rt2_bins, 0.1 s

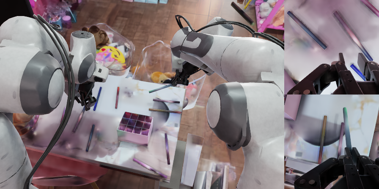R 639 -30 143, -2 37 -93, 97 22 7, 9. L 468 315 90, -16 9 -98, 62 79 -3, 29. Camera -89 -66 969, 60 15 -79, 24 -97 0

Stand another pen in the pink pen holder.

0 119 132 133 118 122 139 254 129 137 126 134 137 139 171
